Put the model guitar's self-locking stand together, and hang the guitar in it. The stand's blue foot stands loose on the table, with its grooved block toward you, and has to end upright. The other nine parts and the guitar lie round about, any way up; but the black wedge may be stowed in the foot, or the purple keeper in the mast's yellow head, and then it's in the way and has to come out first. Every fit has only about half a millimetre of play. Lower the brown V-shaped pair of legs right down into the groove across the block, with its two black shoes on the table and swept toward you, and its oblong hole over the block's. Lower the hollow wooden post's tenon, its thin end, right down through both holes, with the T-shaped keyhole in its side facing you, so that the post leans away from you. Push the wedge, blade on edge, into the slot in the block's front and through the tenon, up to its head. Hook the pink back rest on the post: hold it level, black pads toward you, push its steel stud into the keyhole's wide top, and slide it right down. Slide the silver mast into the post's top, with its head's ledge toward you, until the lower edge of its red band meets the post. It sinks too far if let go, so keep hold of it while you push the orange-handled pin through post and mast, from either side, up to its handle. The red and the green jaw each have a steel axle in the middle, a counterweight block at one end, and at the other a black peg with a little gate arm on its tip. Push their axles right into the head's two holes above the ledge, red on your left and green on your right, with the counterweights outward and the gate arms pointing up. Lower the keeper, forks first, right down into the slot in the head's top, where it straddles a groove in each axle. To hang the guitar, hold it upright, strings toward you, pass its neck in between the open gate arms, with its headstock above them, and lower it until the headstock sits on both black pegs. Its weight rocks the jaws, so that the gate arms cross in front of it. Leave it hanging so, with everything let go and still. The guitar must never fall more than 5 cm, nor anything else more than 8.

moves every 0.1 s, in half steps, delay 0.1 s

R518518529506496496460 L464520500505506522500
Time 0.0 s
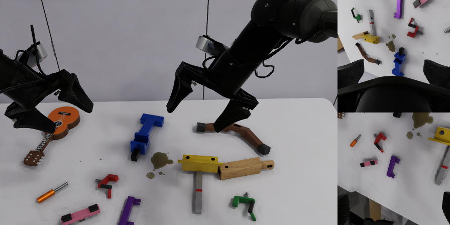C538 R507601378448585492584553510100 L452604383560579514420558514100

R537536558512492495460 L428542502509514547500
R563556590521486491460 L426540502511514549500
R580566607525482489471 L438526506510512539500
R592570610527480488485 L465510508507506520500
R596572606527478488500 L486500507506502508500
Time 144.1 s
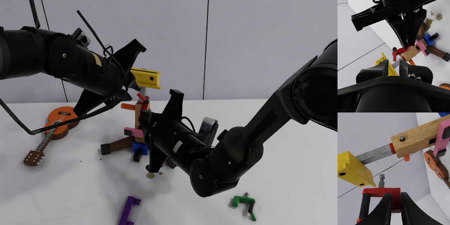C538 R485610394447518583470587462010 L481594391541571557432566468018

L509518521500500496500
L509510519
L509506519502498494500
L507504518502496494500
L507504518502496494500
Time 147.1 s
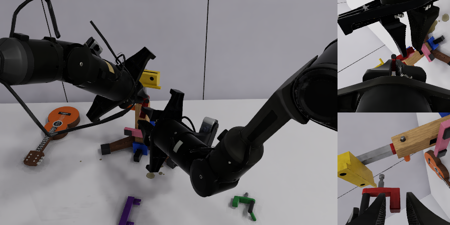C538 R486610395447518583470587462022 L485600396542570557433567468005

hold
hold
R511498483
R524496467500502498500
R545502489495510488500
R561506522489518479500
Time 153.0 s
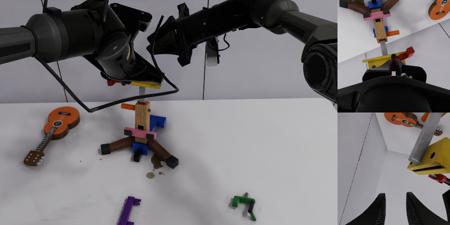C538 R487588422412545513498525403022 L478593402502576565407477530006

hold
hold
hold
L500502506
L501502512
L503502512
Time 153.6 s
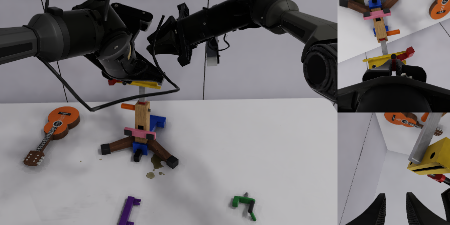C538 R487588422412545513498525403022 L478594403502576565407477530006

L503502512
L503504514
L501502512
L501504512
L501504512
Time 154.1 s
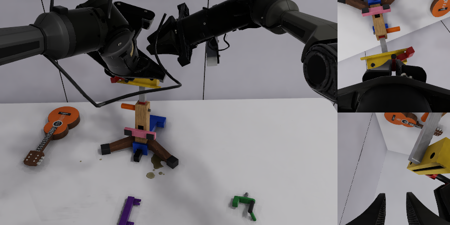C538 R487588422412545513498525403022 L479594406503576565407478530006

L501502510
L500502506
hold
hold
hold
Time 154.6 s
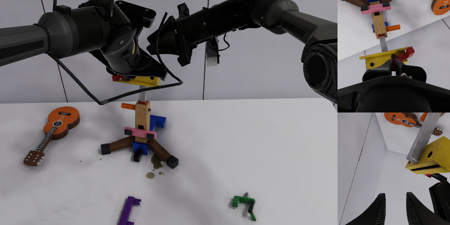C538 R487588422412545513498525403022 L479594407503576565407478530006

L498500500500500500521
L498500500500500500521
L500500500500500500514
hold
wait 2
R531478510500518502536 L501480482
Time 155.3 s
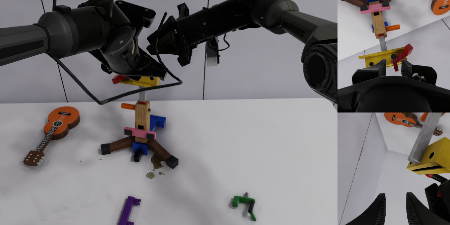C538 R487588422412545513498525403022 L479594408503576565407477530025

R563456520498536504536 L500462466
R585470513494544500521 L500458460
R596488506488544493500 L500462462
R584546477477530483500 L500482474
R571594456467516474500 L499496484
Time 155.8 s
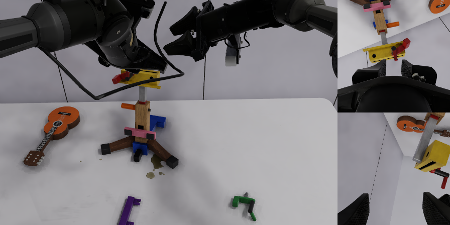C538 R500586422417548528479519404057 L479588403503575566407478530025

R566620436462508468500 L499502490
R567626424458504465500 L499504490
R571616414458502465500 L501504490
R574608408460500468500 L500504492
R574600396460498468500 L500500492
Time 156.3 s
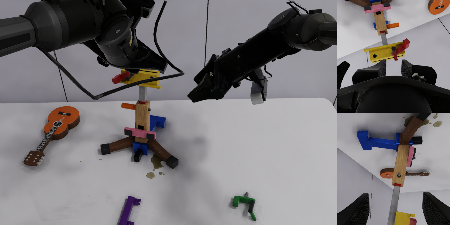C538 R515613406433573513474494404057 L479588402503576565407478530025

R575596388458498467500 L500500496
R581588385460500466500
R585582383462500464500
R593574383468500458500
R599568386475502454500
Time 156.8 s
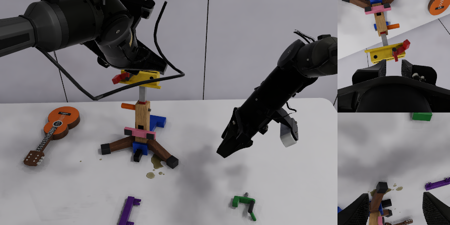C538 R528630384450586492471475408057 L479588402503576565407477530025

R588562401482500459500
R575558418488500465500
R547542451495500478500
R527528476499500486500
R512512493502498494500
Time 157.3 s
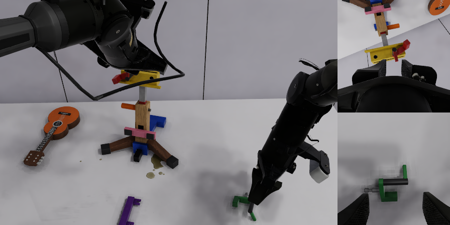C538 R543642365470594481463471412057 L479588402503576565407477530025

R508504498
R506502496
R504502496
R504502496
R504500496
R504500498
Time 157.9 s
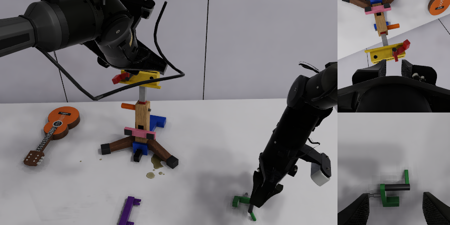C538 R543643365471594482463472412057 L479588402503576565407477530025

hold
hold
hold
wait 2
R498512498
R496522496
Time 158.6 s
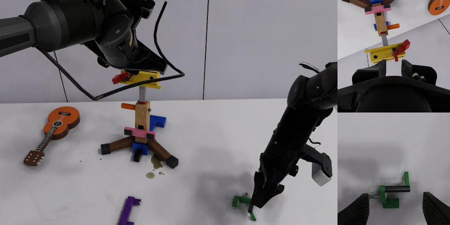C538 R544643365472594482464472411057 L479588402503576565407477530025

R494528496
R492528494
R490526493
R490524495
R490524495
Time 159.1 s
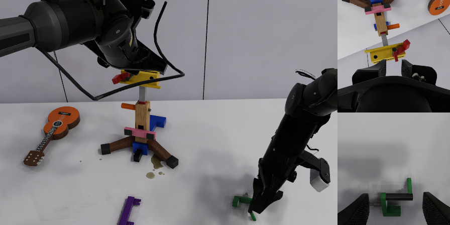C538 R543646365473595483465474410057 L479588402503576565407477530025

R492520496
R492518496
R492516496
R494514496
R494512496
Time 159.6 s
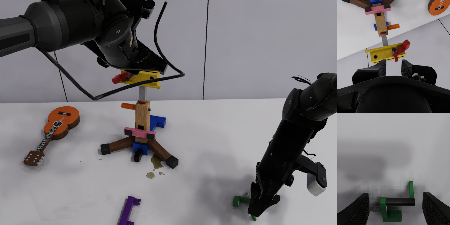C538 R543649365473595483465474410057 L479588402503576565407477530025

R496510496
R496508496
R496508496
R496508496
R496506498
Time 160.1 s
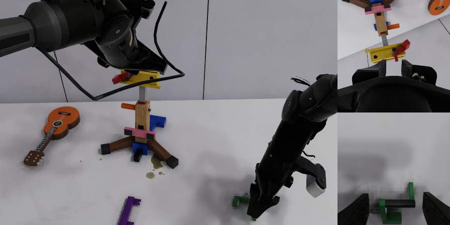C538 R542649364473595483464473410057 L479588402503576565407477530025

hold
R498500500498500500460
R500500500500500498460
R500500500500500498460
R500498502500500500464
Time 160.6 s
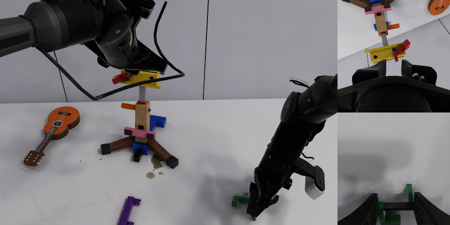C538 R542650364472594482464472411038 L479588402503576565407477530025

R502498502500500500464
R502500502500500500464
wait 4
R496478502500502502490 L535482480503508480500
R490456501500504504490 L572464460504516458500
R457434511501516522490 L606434438508524434500
R427420522504526538490 L621410425511526418500
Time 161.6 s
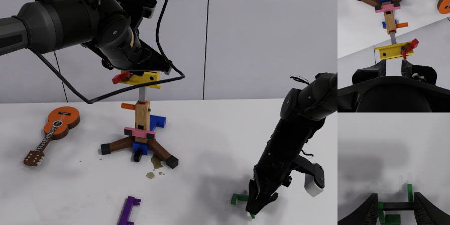C538 R541647364470594482464471411038 L485585398515574565407488535025

R397406542507538556490 L611396416509522412500
R382396559510544569490 L599388414507518410500
R389384578514548573490 L581426425496516426500
R401374588518548573490 L568466436487516443500
R424372592520546567490 L557514455478512461500
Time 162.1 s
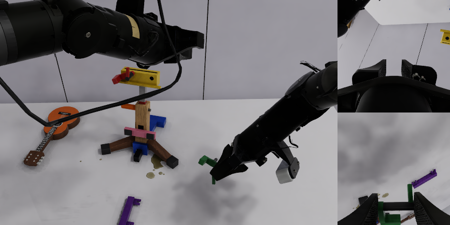C538 R519628375431572501453456423038 L506568379562551560422540548025

R443372591520542561490 L552544469474510470500
R468402568517530543490 L533558510478488469500
R483428545512520529490 L515568549482468465500
R493456522509510515490 L483566579490448465500
R497470510506504508490 L458562594496436468500
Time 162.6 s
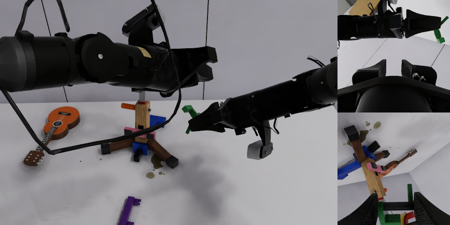C538 R511613387416550522451449430038 L512580380567545559430563533025

R500478506506502504490 L448582573489442481500
R500480504506502504490 L445606547478452497500
R500480504506502504490 L461592520478470503500
R500480504504502504490 L474566506484482505500
R500486502 L486532505494492504500
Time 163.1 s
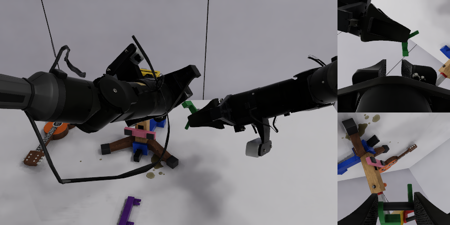C538 R511612388416549524451450429038 L504597389551549571429570503025

R500492500 L492512506
R500496500 L496506506
L496506506
L496506506
L496506506
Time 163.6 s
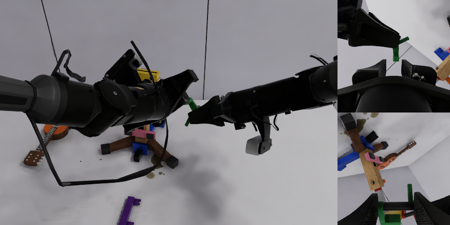C538 R511611388416548524451450429038 L503598389550550571428570502025

L496504506
L498502504
L498500504
hold
hold
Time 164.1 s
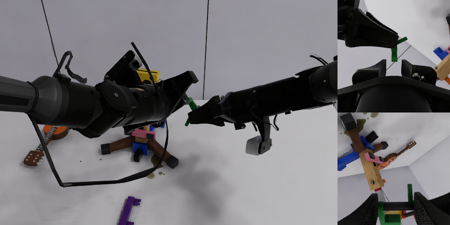C538 R511611388416548524451450429038 L503598389549550571428569501025

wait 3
L504504506500500498500
L507508512498498498500
L513510519498498496500
L515508523
L513502519498498494500
L513500517498498494500
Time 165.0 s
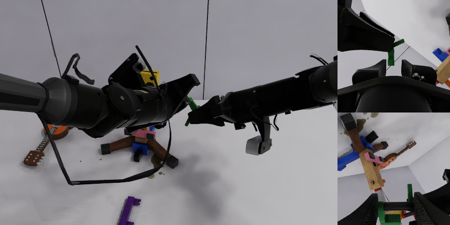C538 R511611388416548524451450429038 L504602392549551571427569501025

L513498515
L513500515
L513502513
L511500511
L512500509
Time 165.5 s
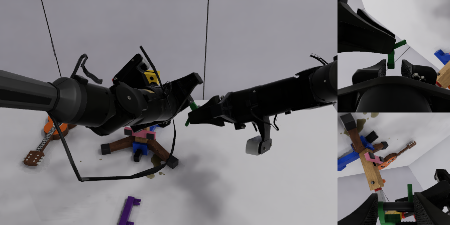C538 R511611388416548524451450429038 L506603395548550572428570500025

L508496506
L506494502
L506494502
L506494500
L506494500
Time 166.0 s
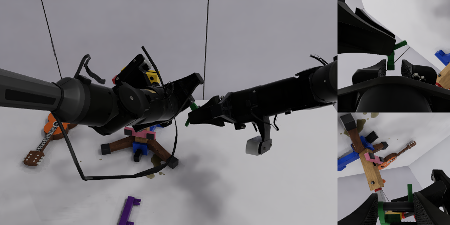C538 R511611388416548524451450429038 L507604396548550572428570500025

L504496500
L504498498
hold
L500500498500500500475
L500500500500500500475
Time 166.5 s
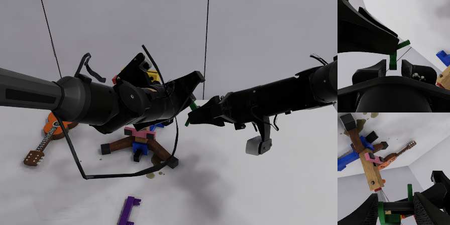C538 R511611388416548524451450429038 L507603396549550571429571500012

L500500500500500500489
L500500500500500500490
L500500500500500500490
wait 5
R500500500500500500514
R498500500500500500513
R498500500500500500510
hold
